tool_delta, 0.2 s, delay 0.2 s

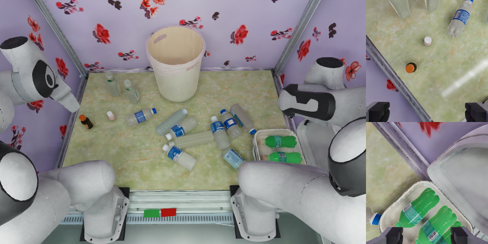R 459 726 412, 12 98 -12, 73 -17 -66, 49. L -467 653 450, -2 100 -2, 79 0 -61, 76. Camera 938, -1 87 48, 100 2 0

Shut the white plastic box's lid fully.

R514508484486507441497 L500500500500500500499
